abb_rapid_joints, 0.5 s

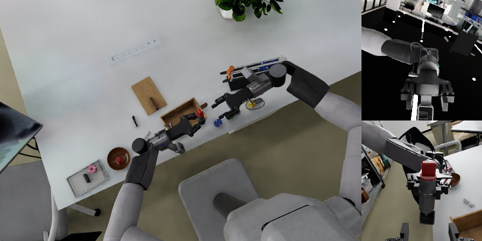R joints 58 50 -72 -76 71 11 68, 431 -57 260, -10 98 -18, 93 3 -36, 48. L joints -59 41 93 -69 78 18 69, 432 23 267, 5 -95 30, 93 -7 -37, 26. Camera 283 172 1120, 20 -9 -98, -41 -91 0
T_ROB_R: MoveAbsJ [57.8,50.3,-71.8,-76.1,71.0,11.2,68.3], vmax, fine, tool0;
T_ROB_R: g_MoveTo 48.4;
T_ROB_L: MoveAbsJ [-59.0,41.4,93.5,-69.1,77.7,17.7,69.4], vmax, fine, tool0;
T_ROB_L: g_MoveTo 25.8;

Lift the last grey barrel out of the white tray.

T_ROB_R: MoveAbsJ [57.1,46.5,-72.5,-78.6,70.9,11.7,61.9], vmax, fine, tool0;
T_ROB_R: g_MoveTo 50.2;
T_ROB_L: g_MoveTo 11.5;
